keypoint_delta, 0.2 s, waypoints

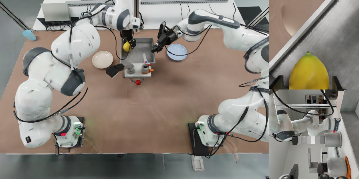R 116 584 489, -75 0 -66, -2 100 3, 32. L -52 697 623, 2 100 0, 68 -2 -73, 76. Camera 937, -1 94 35, 100 1 0

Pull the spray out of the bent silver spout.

R500500500500495500500504500 L500499499497500504503500498
